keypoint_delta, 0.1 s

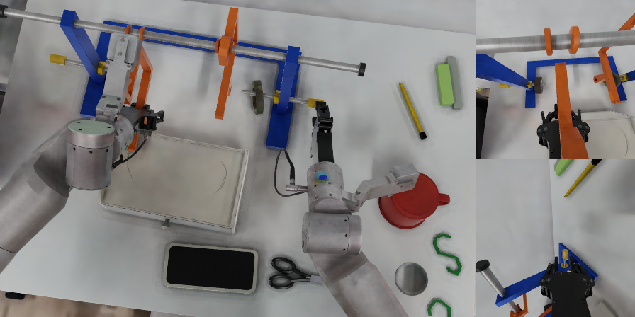R 142 1015 346, 3 48 88, -6 88 -48, 30. L -171 1002 353, 11 83 55, 98 -1 -18, 14. Camera 1100, 0 97 26, 100 0 0

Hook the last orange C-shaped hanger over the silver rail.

R501510508506500501502507495 L504487534482507492509506487
